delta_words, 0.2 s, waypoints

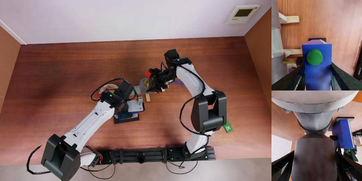R 52 759 320, -76 64 -11, 15 1 -99, 74. L -45 793 182, 26 96 4, 15 0 -99, 42. Camera 903, -1 94 35, 100 1 0

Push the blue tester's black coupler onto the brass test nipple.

R right 8 down 29 near 2 tipnear 3 tipright 5 close 11 L left 1 away 5 tipaway 0 close 12
